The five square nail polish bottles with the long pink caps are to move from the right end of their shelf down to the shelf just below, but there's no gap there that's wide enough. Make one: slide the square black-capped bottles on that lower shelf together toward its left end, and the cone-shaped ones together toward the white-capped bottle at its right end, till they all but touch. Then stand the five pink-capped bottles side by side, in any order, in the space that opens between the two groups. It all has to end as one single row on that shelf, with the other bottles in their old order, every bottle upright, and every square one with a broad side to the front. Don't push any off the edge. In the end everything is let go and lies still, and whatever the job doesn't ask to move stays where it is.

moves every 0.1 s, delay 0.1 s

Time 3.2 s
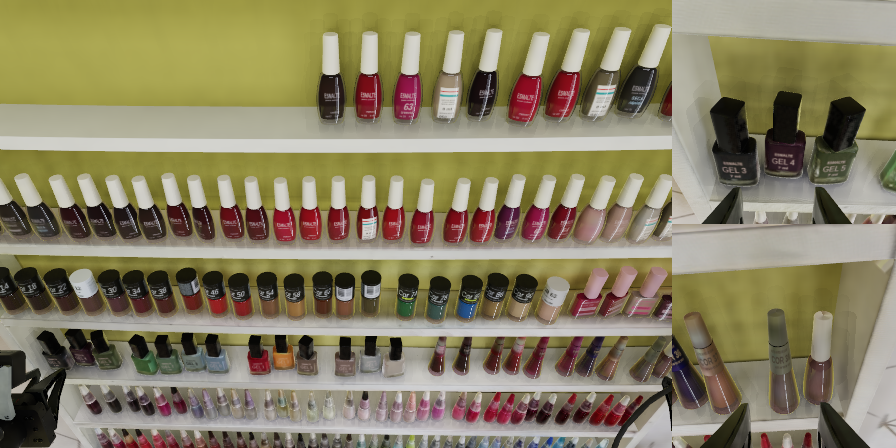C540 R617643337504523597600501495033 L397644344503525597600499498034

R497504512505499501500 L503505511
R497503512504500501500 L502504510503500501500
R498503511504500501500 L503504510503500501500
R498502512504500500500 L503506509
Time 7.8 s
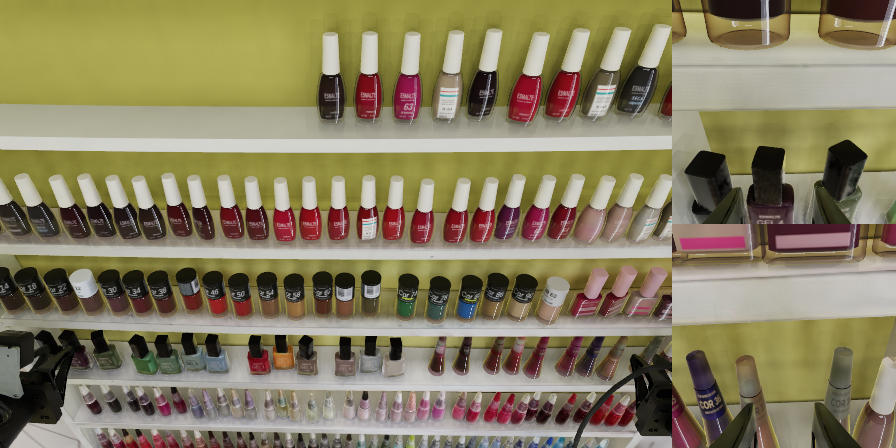C540 R608642345502512599600501498028 L398640352507519598600502492035

R492507500498502501500 L513515496496494497500
R494507499498502501500 L510519494495495497500
R495507498498501502500 L508517493495496497500
R497506497 L506512496497497498500
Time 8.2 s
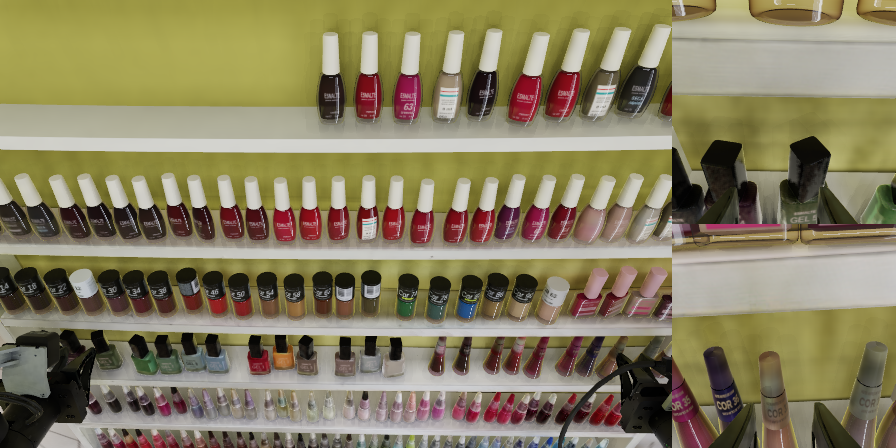C540 R606643347502512599600501498028 L404643352504520598600501495038

R499504497 L506509498498498498500
R499504497 L507509499498498498500
R499503497 L507507500
R499503497 L506505502
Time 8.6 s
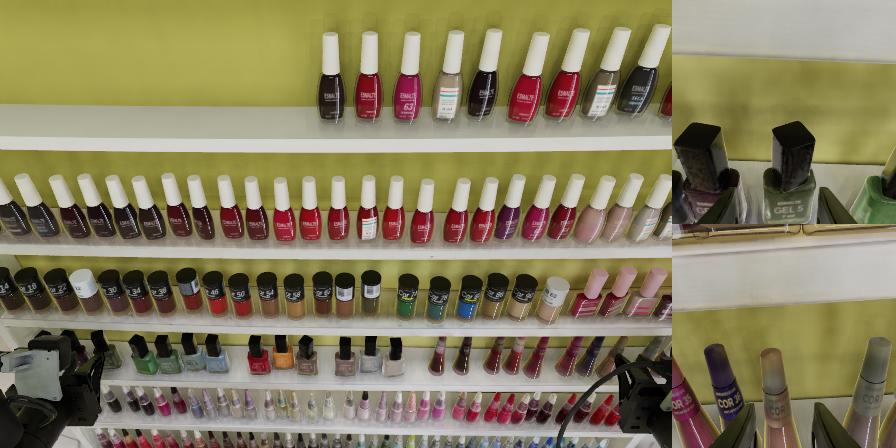C540 R605643347502513599600502497028 L406646352503521598600500497038

R498503497 L505504502
R499503497 L502503502
R499502498
hold
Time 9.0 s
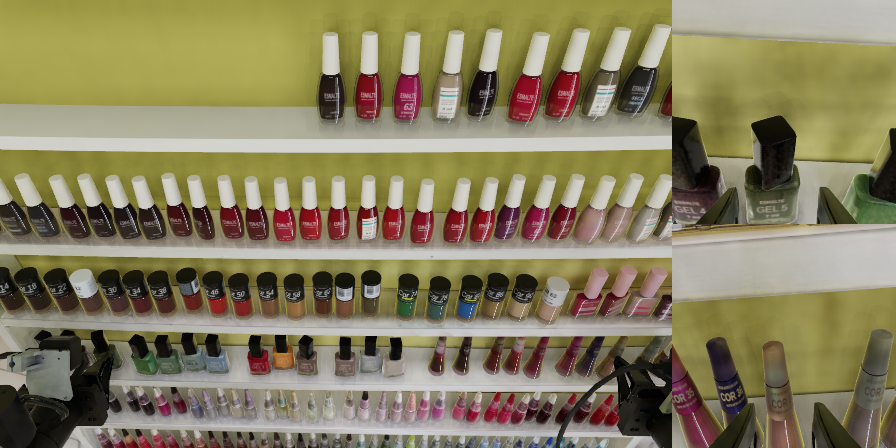C540 R605644346502514599600502497028 L408647353503522597600499497038

hold
hold
hold
R501499508500501499500 L500501510499500500500
R501498516 L500501520498499500500
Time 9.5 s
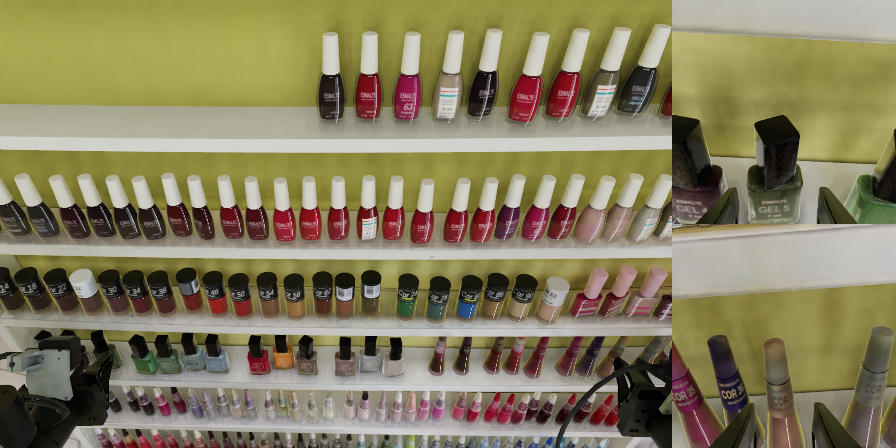C540 R605644346502514599600503497028 L408647353502522597600499498038

R501498521 L501500523
R502495522500501498500 L501497521500500500500
R503495520 L499495513501500500491
R504493519 L499497507500500500491
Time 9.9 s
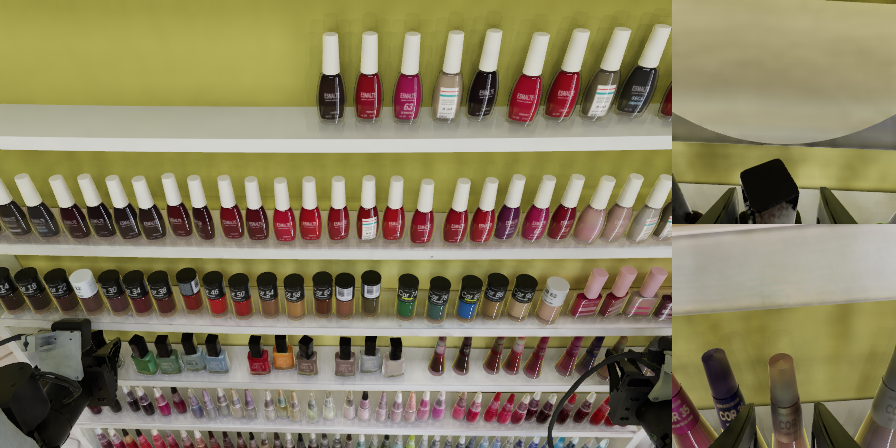C540 R604646350503516599600503497028 L408647361502523597600499498036

R505489516503500497495 L501500502499500500475
R504489512503500498495 L501500501499500500479
R503491509502500498482 L498497500501502500490
R502492508502499498484 L494496499501503500490
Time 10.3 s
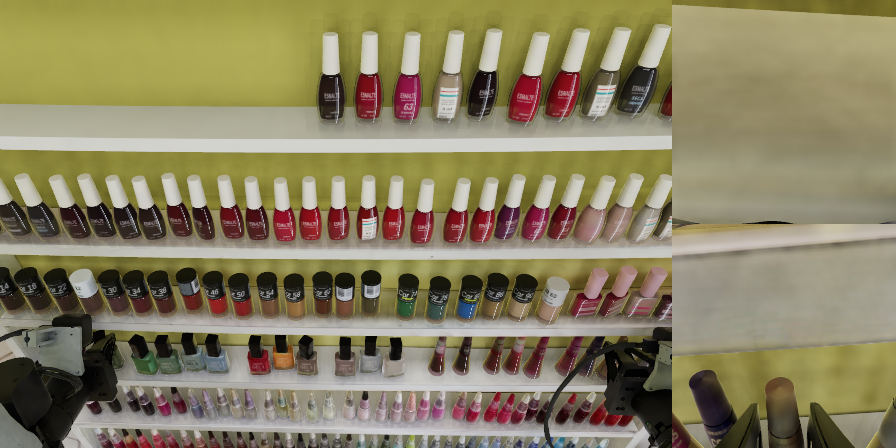C540 R604645353503516599600503496020 L408646362502522597600499498020

R506491506503499499493 L491497497501506500491
R510490503503498499494 L491499496500510501490
R518492504502498499494 L486500497499507502490
R523493505501498499494 L484501498499505502490
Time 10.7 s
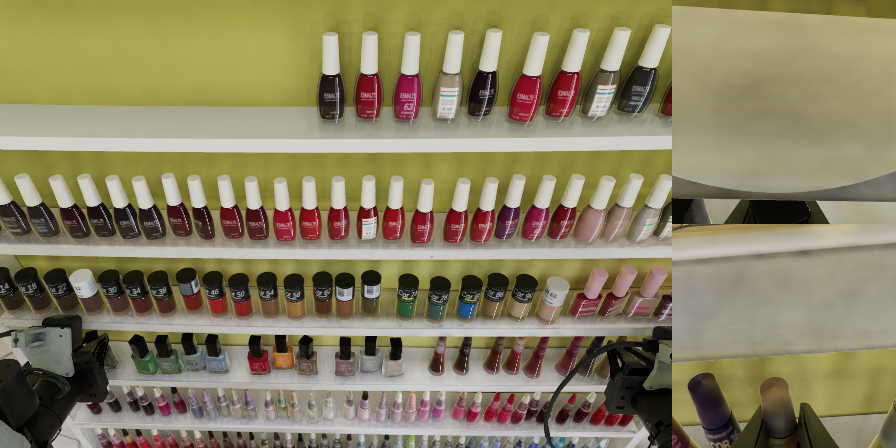C540 R605645354503516599600503497015 L405646361505522597600499495019

R529492505501499497490 L495500498500503502515
R529492503501499496490 L501500497500500501515
R516493502501499496514 L499488488502500503511
R504494502502499497511 L494478478503499504500
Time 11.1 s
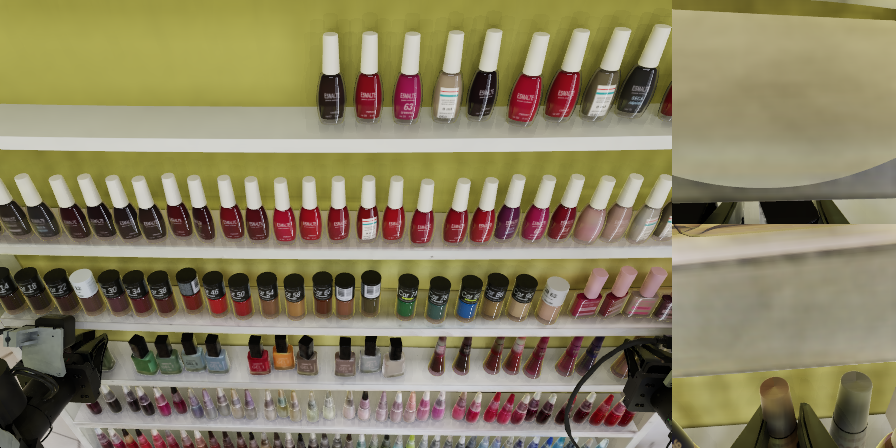C540 R611645354503517598600504496015 L404646361508522597600499492033

R495495502502499498507 L492470473504500504500
R499484493503499496500 L496467479505499505500
R503474483504499495500 L505474484504499504500
R507461478506498493500 L514487485501498502500
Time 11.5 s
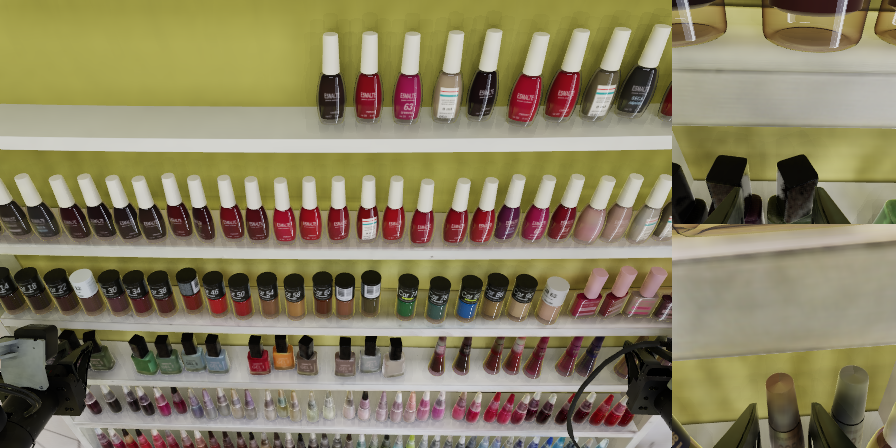C540 R611645352503518598600504496025 L403641354505519598600501495033

R510455487509498492500 L511491489
R503461491508500492500 L516500493498499500500
R490476491505500495500 L520508495496500499500
R487482490503501496500 L523513495495500498500
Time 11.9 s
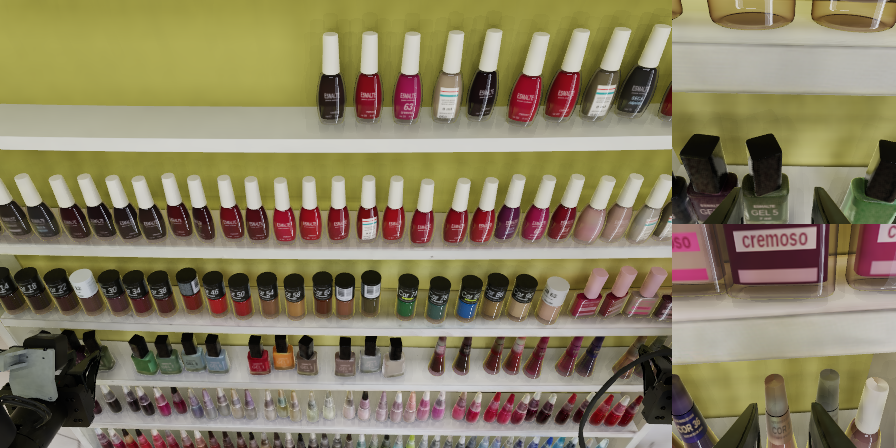C540 R612639346504514599600501496025 L408642350505521598600501495033

R484491496501500497504 L521511494495499498500
R483497500500500499500 L517511493495498499500
R484501502500499499500 L514508493495498499500
R487504501500500500500 L511506494496498499500
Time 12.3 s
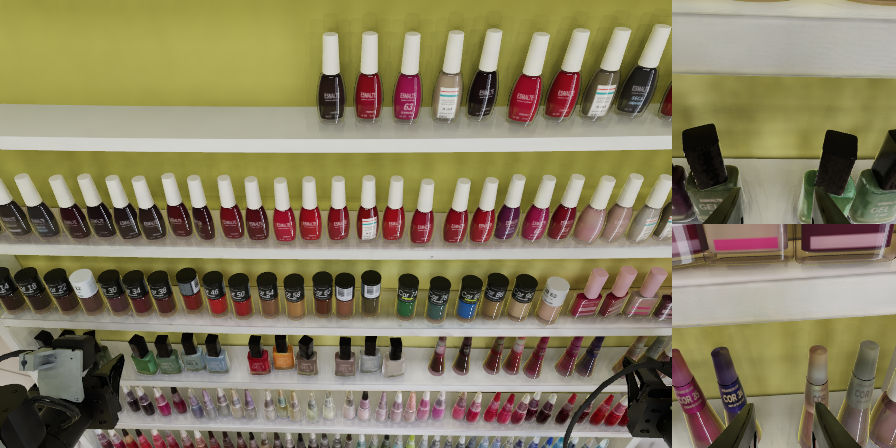C540 R605641344503516599600501496028 L415644350506524597600500494033

R490508500499500501500 L508505494497498500500
R493511499 L505503494497498500500
R494507501 L506504496497498500500
R494503504 L507504498
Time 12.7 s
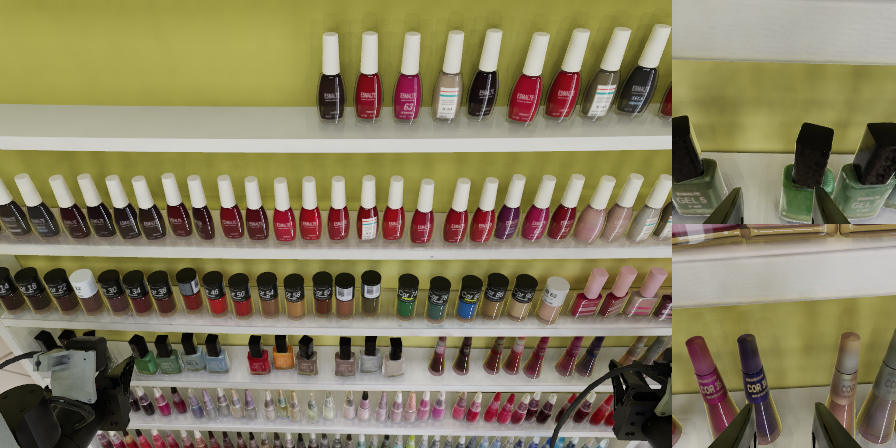C540 R602643344503517599600502497028 L418645350505526596600500495033

R492502505 L508505500
R493503506 L506506500
R494502506 L505506501
R495501506500501500500 L506506503
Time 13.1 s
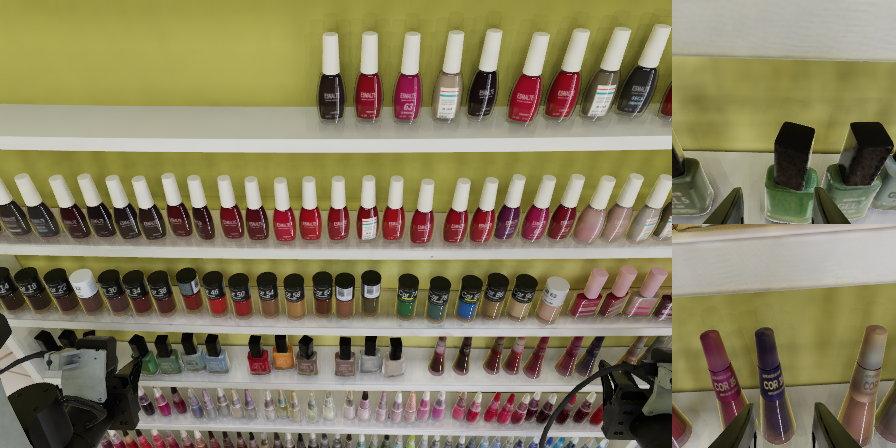C540 R599645345502517598600502497028 L421646350504527596600500496033

R497499506 L505504503
R500498505 L502504501
R502498504 L500503499
R502498504 L499503499
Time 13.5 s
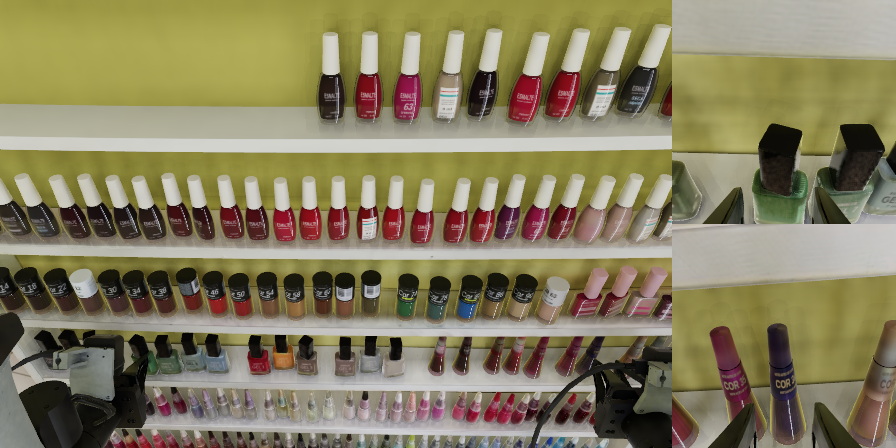C540 R597645346503518598600503497028 L423647351504527596600500496033

R502497504 L500503499
R501497504 L500503499
R501497504 L500503499
R501497503 L500502499
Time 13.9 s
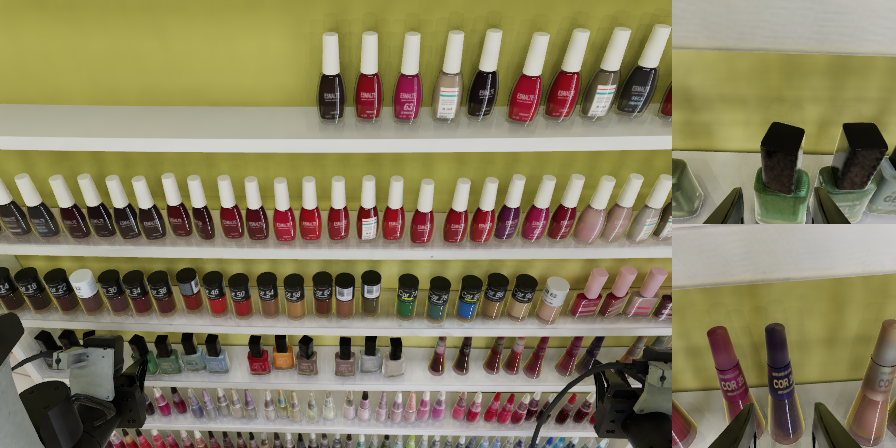C540 R597645346503518598600503496028 L422647351504527596600500496033

R501498502
hold
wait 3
R500501513498500500500 L501502508500499499500
R499503526497501500500 L501504517499497499500
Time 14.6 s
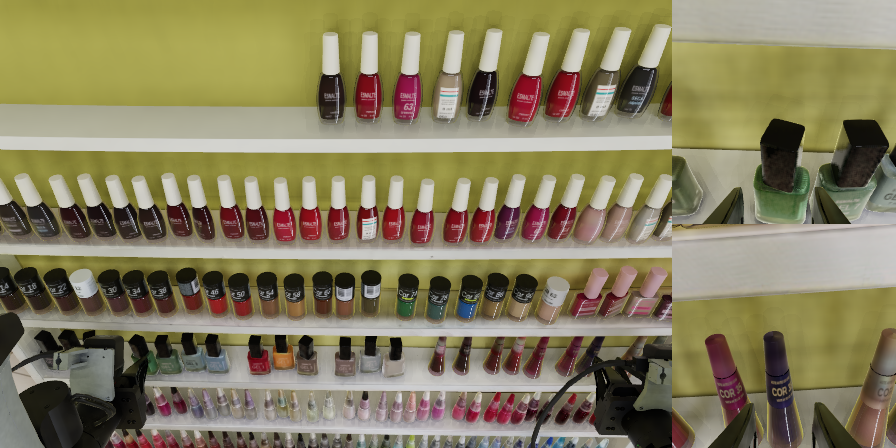C540 R598645347503518598600502496028 L422648351504528596600500496033

R499498529 L502500522
R500493525501500498500 L501495522501499500500
R502495513501501499495 L499494514502499500495
R502496506501501499495 L499493509503499500495
